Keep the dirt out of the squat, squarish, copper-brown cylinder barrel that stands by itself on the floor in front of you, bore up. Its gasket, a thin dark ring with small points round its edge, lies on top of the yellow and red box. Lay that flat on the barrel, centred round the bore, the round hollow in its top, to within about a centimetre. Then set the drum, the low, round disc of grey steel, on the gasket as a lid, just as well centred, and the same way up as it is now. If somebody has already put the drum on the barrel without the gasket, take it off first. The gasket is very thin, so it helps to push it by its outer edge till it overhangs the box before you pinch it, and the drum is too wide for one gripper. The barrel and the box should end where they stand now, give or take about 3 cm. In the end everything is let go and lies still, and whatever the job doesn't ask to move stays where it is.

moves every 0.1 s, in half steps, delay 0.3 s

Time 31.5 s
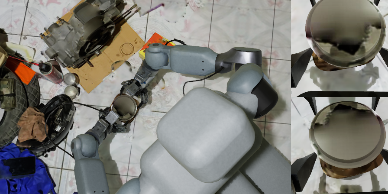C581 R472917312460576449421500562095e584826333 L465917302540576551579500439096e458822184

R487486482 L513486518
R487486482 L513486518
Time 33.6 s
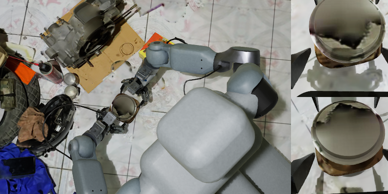C581 R473919314459574447421500562100e583825334 L462919301541574553579500439100e457822185

R520422531 L480424472
R509452517 L490454485
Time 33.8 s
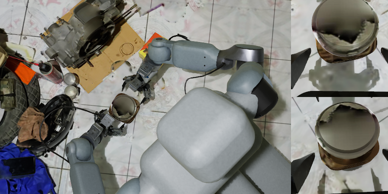C581 R475914317459574447421501562100e586823336 L460914298541575553579499439100e456819181

R500482506 L499484496
L506500500
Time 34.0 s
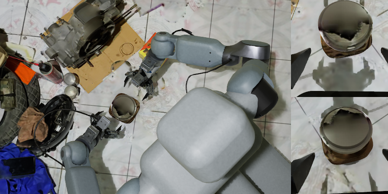C581 R478906321459574447421500562100e590821338 L457906295541575553579500439100e454815177

L504500499
L503500500
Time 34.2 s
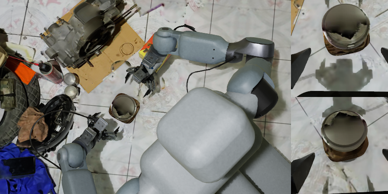C581 R478903323458574448422500562100e593819339 L456902294540575553579500439100e453813174

hold
hold
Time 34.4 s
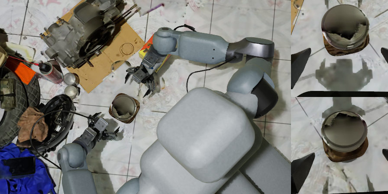C581 R478902322458574447421500562100e593819339 L456902294541575553579500439100e453813174

hold
hold
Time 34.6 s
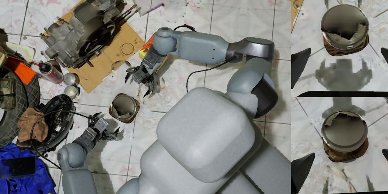C581 R478902322458574447421500562100e593819339 L456902294541574553579500439100e453813174

hold
hold
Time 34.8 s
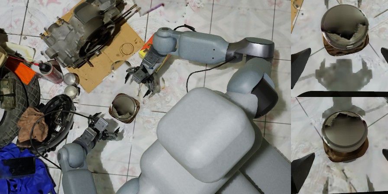C581 R478902322458574447421500562100e593819339 L456902294541574553579500439100e453813174

hold
hold
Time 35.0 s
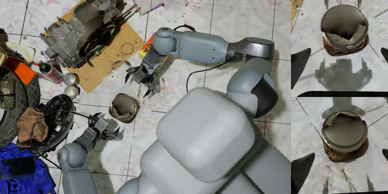C581 R478902322458574447421500562100e593819339 L456902294541574553579500439100e453813174

hold
hold
